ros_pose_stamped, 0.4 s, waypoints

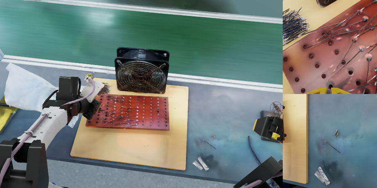R 279 -385 226, 47 46 -76, 0 -86 -52, 94. L 376 197 114, 59 -30 -75, -49 -87 -4, 2. Camera -116 -44 968, 54 7 -84, 13 -99 0
right_pose: {position: {x: 0.2791, y: -0.3847, z: 0.2260}, orientation: {x: -0.935, y: 0.065, z: -0.231, w: 0.261}}
right_gripper: {position: 0.0940}
left_pose: {position: {x: 0.3755, y: 0.1968, z: 0.1136}, orientation: {x: 0.902, y: -0.247, z: 0.348, w: 0.072}}
left_gripper: {position: 0.0022}

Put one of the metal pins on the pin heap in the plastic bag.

right_pose: {position: {x: 0.2792, y: -0.3847, z: 0.2260}, orientation: {x: -0.935, y: 0.064, z: -0.232, w: 0.261}}
left_pose: {position: {x: 0.4003, y: 0.3170, z: 0.0883}, orientation: {x: 0.934, y: 0.000, z: 0.357, w: -0.015}}
left_gripper: {position: 0.0000}
